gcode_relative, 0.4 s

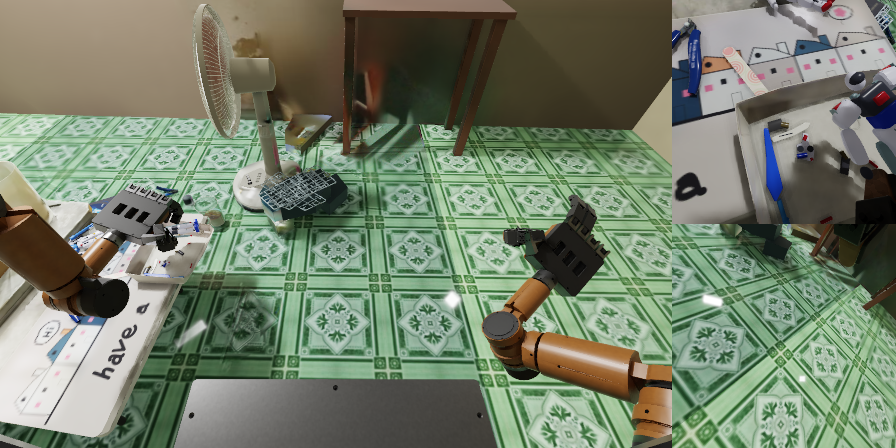R 664 -518 148, 72 15 -68, -16 99 5, 150, tips -94 -46 167, -184 -207 115, -161 -231 111, -37 -90 43, -19 -109 35. L 734 491 82, 17 2 -99, 91 38 16, 35, tips -97 73 150, -108 129 146, -80 140 139, -37 91 42, -19 109 34. Base. Camera 97 -1 786, 69 0 -73, 0 -100 0

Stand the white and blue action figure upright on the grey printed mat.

T2 G91 G1 X-0.3 Y3.2 Z8.0 A1.6 B-0.4 C-0.7 S31.8
